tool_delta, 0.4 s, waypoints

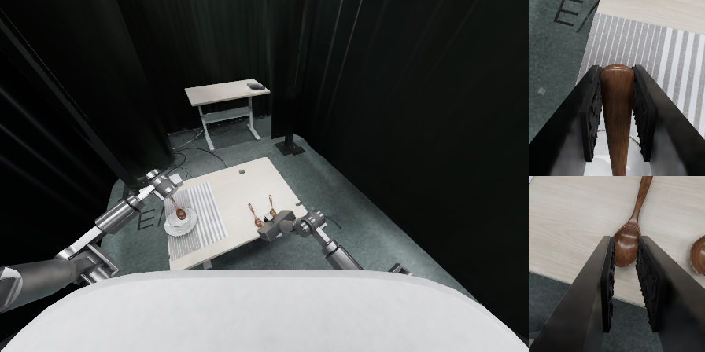R -1 800 434, -44 75 50, 75 0 66, 13. L -513 716 557, -34 85 41, 77 0 63, 17. Base. Camera 903, 0 72 69, 100 0 0

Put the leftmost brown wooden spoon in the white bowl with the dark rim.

R500500500500501500500 L480483566500498501494 B500500501
